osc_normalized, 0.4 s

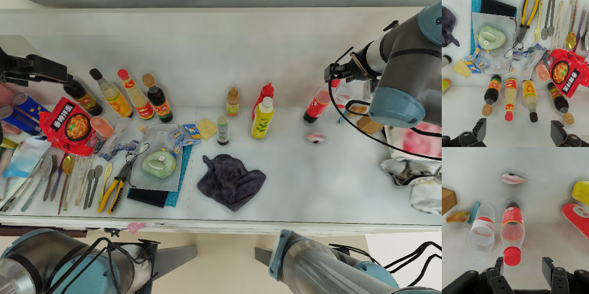R 542 -327 261, 48 1 -88, -2 100 0, 58. L 380 365 420, 47 1 -88, -1 100 0, 88. Camera 94 4 732, 42 3 -91, 2 -100 -2

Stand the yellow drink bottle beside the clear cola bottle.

[-0.203, 0.658, -0.057, 0.000, 0.005, 0.000, -0.31, 0.000, 0.000, 0.000, 0.000, 0.000, 0.000, -1.00]
